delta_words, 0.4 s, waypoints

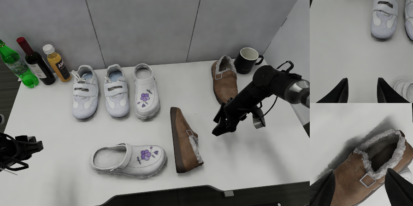R 210 583 279, -41 89 -18, -32 -33 -89, 55. L -329 461 174, -12 79 60, 98 -1 20, 32. Camera 712, 0 84 54, 100 0 0

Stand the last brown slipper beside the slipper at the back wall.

R left 5 down 3 near 35 tipnear 16 cw 23 tipleft 11 close 9 L right 0
